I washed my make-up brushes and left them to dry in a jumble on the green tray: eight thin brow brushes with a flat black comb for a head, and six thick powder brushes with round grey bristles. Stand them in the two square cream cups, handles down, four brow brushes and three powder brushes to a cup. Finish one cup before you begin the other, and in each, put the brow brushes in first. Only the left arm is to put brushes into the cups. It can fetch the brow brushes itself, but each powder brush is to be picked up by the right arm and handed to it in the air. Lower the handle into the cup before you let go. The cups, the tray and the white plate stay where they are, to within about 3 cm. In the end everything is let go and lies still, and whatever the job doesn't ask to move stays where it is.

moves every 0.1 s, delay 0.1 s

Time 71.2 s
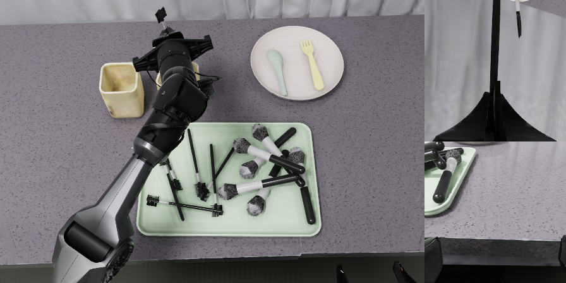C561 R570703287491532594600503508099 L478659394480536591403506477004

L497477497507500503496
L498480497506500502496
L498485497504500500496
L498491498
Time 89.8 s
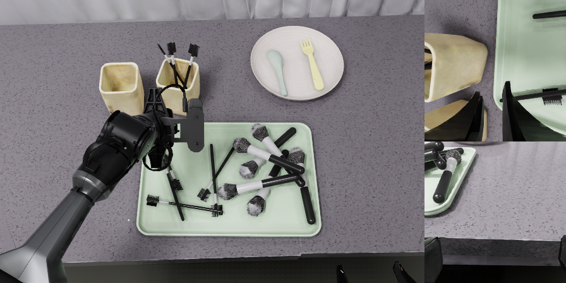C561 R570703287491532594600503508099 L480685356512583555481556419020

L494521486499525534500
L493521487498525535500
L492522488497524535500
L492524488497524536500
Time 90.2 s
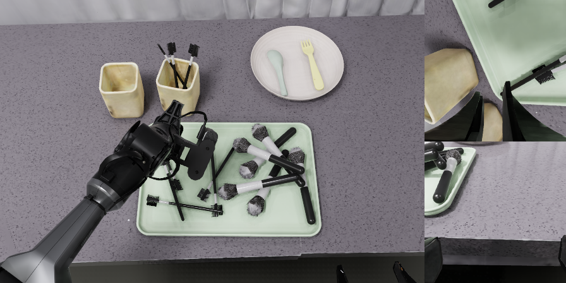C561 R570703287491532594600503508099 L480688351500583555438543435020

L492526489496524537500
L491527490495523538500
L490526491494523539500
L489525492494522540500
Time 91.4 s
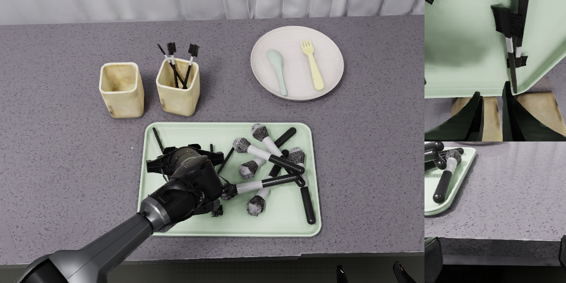C561 R570703287491532594600503508099 L481698347475576560403478487020

L482510497498498513500
L482510497498497513500
L482510497497497513500
L483509497497497512500
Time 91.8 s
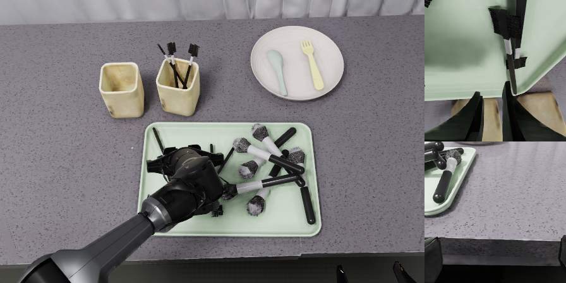C561 R570703287491532594600503508099 L480699347473576560404476487020

L485507497498498510500
L490504498499499507500
L494502498499499504500
L497501499
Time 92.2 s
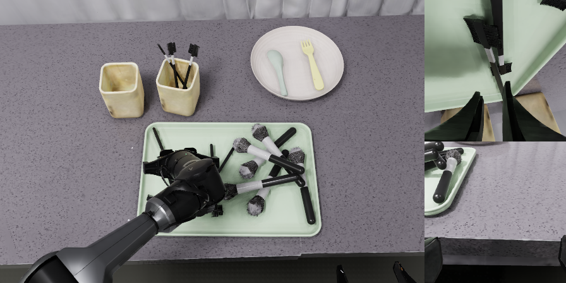C561 R570703287491532594600503508099 L476700346466574558406467486020

hold
hold
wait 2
L498511503500498501500
L497523506499497503500
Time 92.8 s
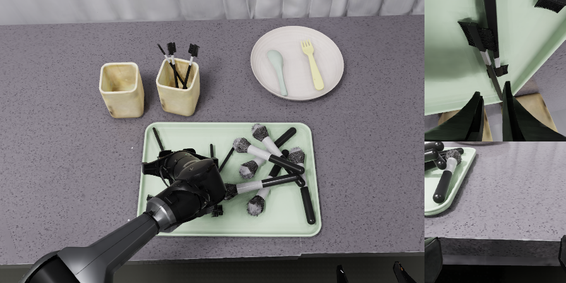C561 R570703287491532594600503508099 L476701346465574557407466486020

L496525506500497503500
L496521506
L497510505
L498504504
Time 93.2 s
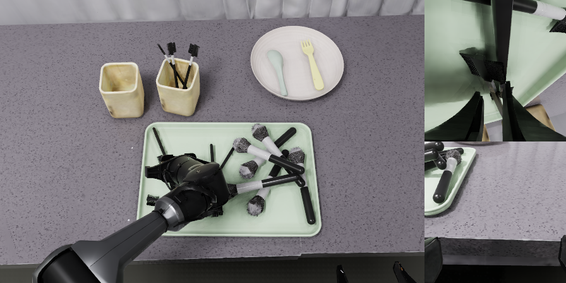C561 R570703287491532594600503508099 L475708347461573556409462485020

L498501503
L498501502
L498501502
L498501502
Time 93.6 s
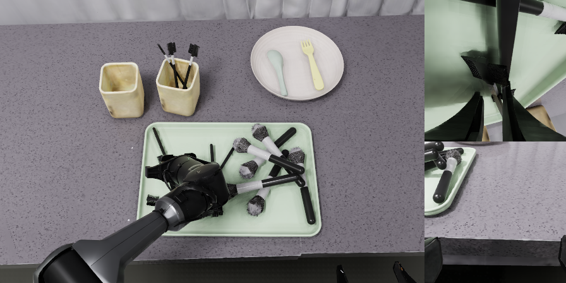C561 R570703287491532594600503508099 L475708347461573556408463484020

L498500502
hold
L499500500500500499479
L500500499500500499479
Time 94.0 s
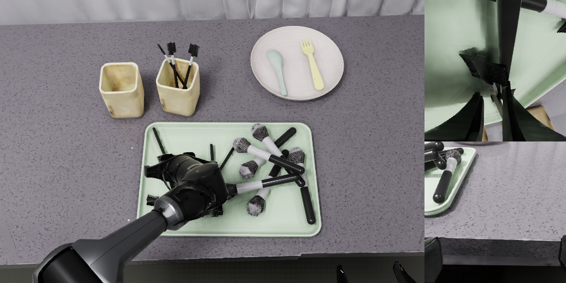C561 R570703287491532594600503508099 L474708348461573557408463484008

L501501499499500499492
L501501499
hold
hold
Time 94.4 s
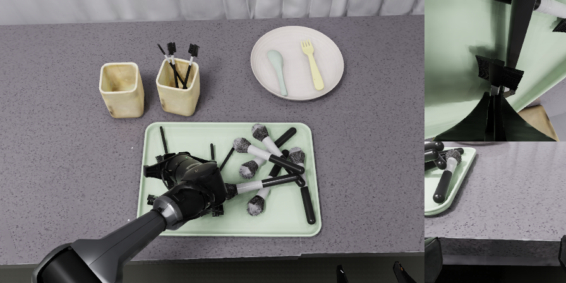C561 R570703287491532594600503508099 L474708348461573556408464483004

hold
hold
hold
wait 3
R501500500500500500460 L501493501
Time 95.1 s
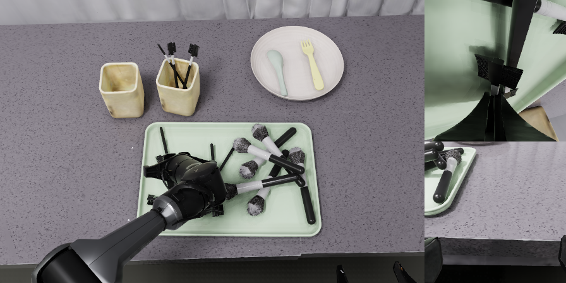C561 R570703287491532594600503508099 L474708348461573556408464484004

R501500500500499500460 L502487502
R501500500500499500475 L504474504501502498496
R501500500500500500495 L504462506503504497496
R493487507489494494500 L506452506507498487496
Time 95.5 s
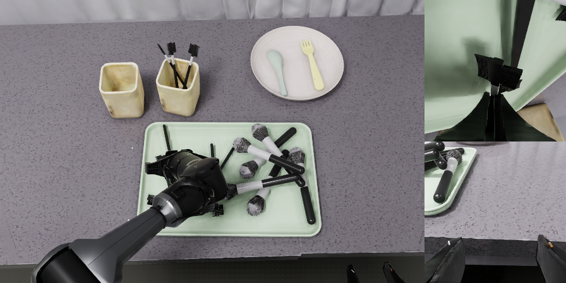C561 R570703287491532594600504508060 L477704349465575556407467487004

R484475514478488487500 L508446505510492477496
R475458529475481482500 L510449505510485469496
R472449541476478479500 L512454507510482465496
R466455552477475477469 L514458508509480464496
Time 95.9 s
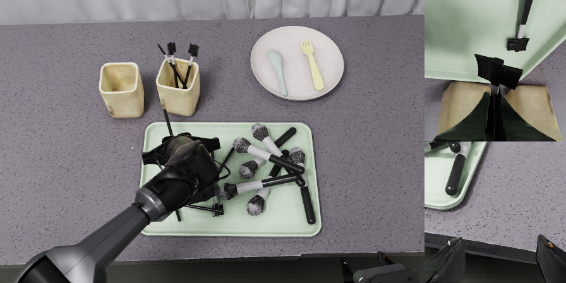C561 R564692295484563576595488529053 L481689350480578559405498470004

R462461558478474477469 L515460509508480463496
R458470562481474476483 L516459510508480462496
R457476564483473474500 L516458511508480462496
R455484563484473472500 L517457513508480461496
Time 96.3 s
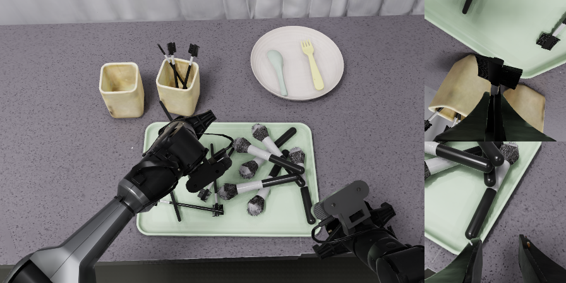C561 R553684315484582554579478557030 L484681352492580559417528451004

R455486561486473472500 L518456515508480460496
R463489547490478476500 L518455517508480459496
R472489534493483479500 L517454518507480459496
R486487517497490486500 L517454519507480459496
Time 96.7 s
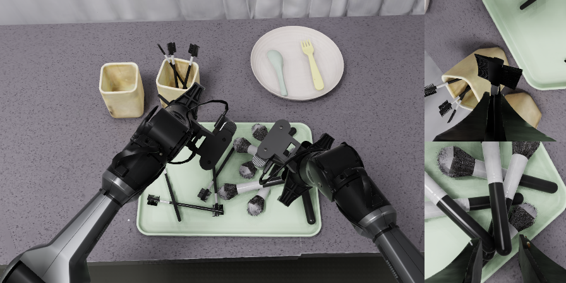C561 R537686337495593536550471582030 L488670357507578562452557434004

R495484506499495490500 L516455520506480458496
R502480498501498494500 L515458522505480458496
R505476494502500497500 L515460523504480458496
R506474492503501498500 L513460525503480458496
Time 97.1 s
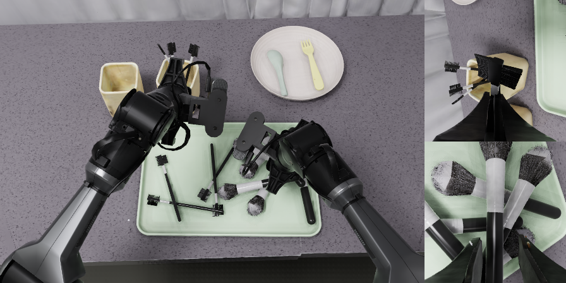C561 R535688340499594533545471584030 L489661362517574565488567427004

R506474492503501498500 L511460527503480458496
R506474492503502499500 L508461529502480457496
R506474492503502499500 L506463530502480457496
R506477492503501499500 L503465532502480457496
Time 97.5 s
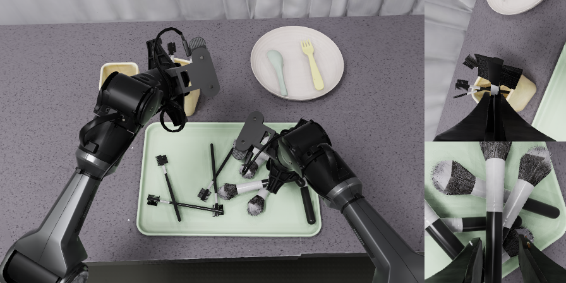C561 R536686340500594534544470584030 L489655371526569568531560426004

R504482494 L501467534502480457496
R503490497 L497471537501479458496
R501497499 L494474539500478458496
L493477535501481464496
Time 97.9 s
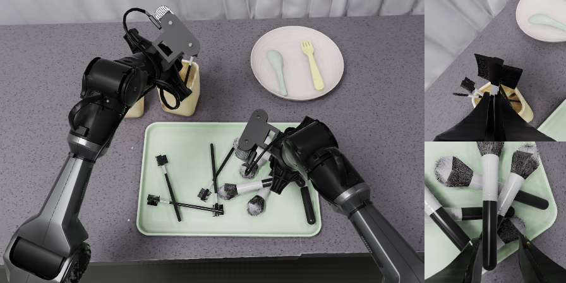C561 R537682338500593536545468583030 L484655383531564571571534438004

L494479530502485470496
L498477522505490477496
L502475515507494482496
L506471508508497487496
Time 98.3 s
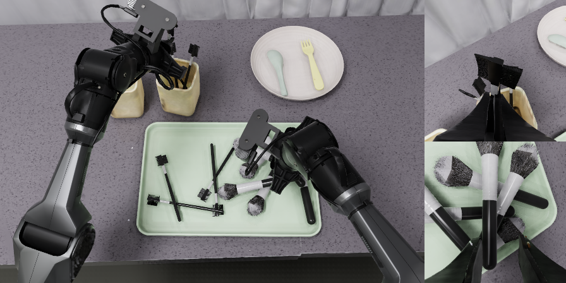C561 R537682338500593536545468583030 L480658390531563571582519447004

L508468506510498489496
L508467505510499490496
L508468504510500491496
L508468504510500491496
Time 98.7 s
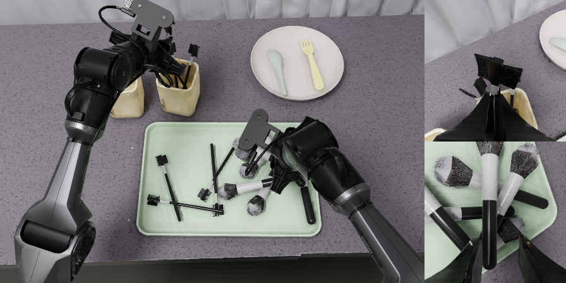C561 R537682338500593536545468583030 L480658390531563571583518448004

L508468503510500491496
L507470503510500492496
L505475502508500494496
L503482501506500497496
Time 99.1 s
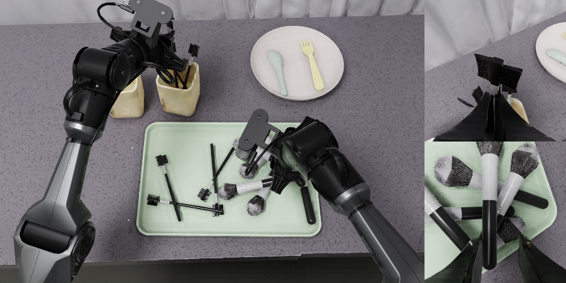C561 R537682338500593536545468583030 L481652391535556575584516449004

L501491500503500498496
L501495500
L501498500
hold
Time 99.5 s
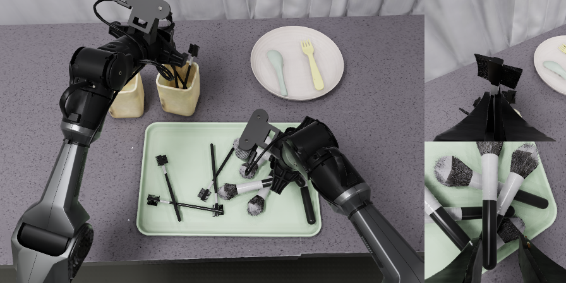C561 R537682338500593536545468583030 L481650391536553577585516449004

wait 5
R500512503 L497503498499498504496
R499525505499500500500 L494504496499497507496
R500534507 L494505496499497507496
R500539509 L494505496499497507496
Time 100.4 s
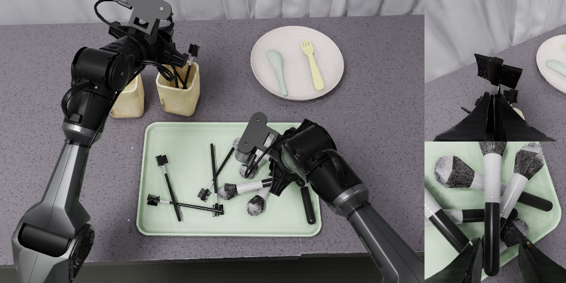C561 R536687339500593536544468584030 L481650391532554577585519451004

R501533508 L496515498497498506496
R502524507 L497526501494499505496
R503513505 L498540505491499505496
R503507503 L498548508490499506496
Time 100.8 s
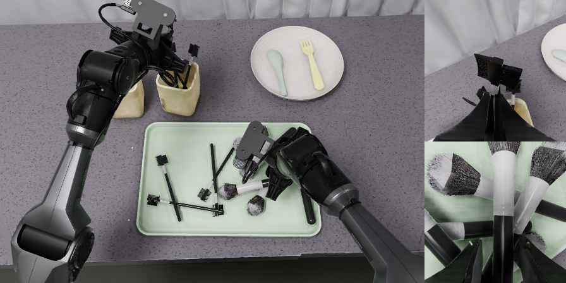C561 R536695340500593536544468584030 L480655391530559575585520451004

R504505502 L498556509489499506496
R504505502 L498559508488500506496
R503505502 L497550507490500506496
R503504502 L496540507492500505496
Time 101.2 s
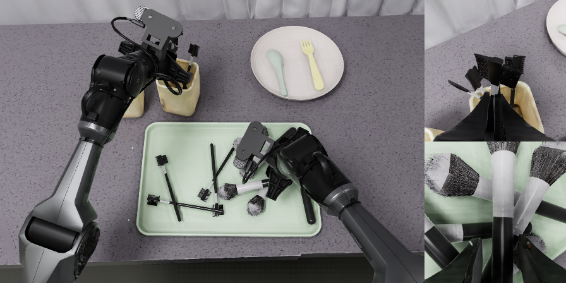C561 R536695340500593536544468584030 L481673393527569568584518449004

R503503501 L496528504494500504496
R502502501 L495520502496500504496
L494511500497499503496
L494507500498500503496
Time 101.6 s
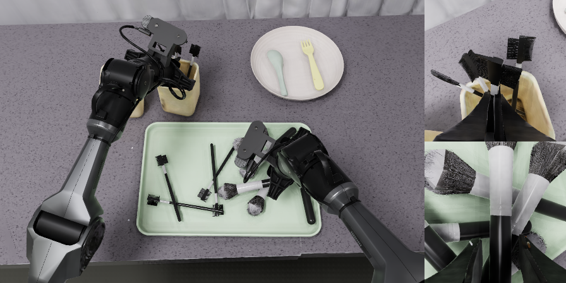C561 R537696341500594535545468584030 L481678394526571566584517448004

R499500500500500500470 L494506500498500503518
R500500500500500500470 L494506500498500503518
R500500500500500500484 L494506499498500503512
R500500500500500500484 L494506499498500503500
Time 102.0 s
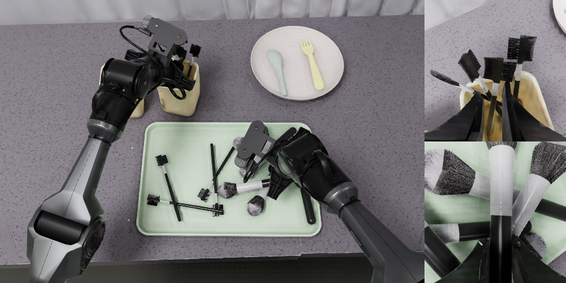C561 R537696341500594535545468584017 L481679394526571566584517448021

R500500499500500500484 L495505499498500503500
L496504499
L497503499
R500496500 L497500495
